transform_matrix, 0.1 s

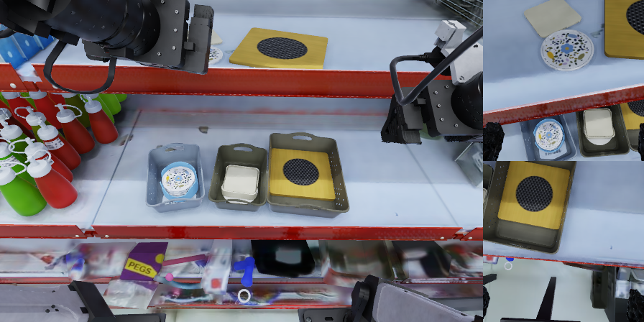R 191 -272 309, 49 1 -87, 2 -100 -1, 94. L 258 80 402, 80 -17 -58, -22 -98 -2, 94. Camera -82 -1 548, 68 -4 -73, -3 -100 2
right matrix: 0.874 0.015 0.486 0.191 0.010 -1.000 0.014 -0.272 0.486 -0.007 -0.874 0.309; gripper: 0.094
left matrix: 0.564 -0.216 0.797 0.258 -0.138 -0.976 -0.167 0.080 0.814 -0.016 -0.580 0.402; gripper: 0.094

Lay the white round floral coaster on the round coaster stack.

left matrix: 0.547 -0.182 0.817 0.257 -0.112 -0.983 -0.145 0.080 0.830 -0.012 -0.558 0.412
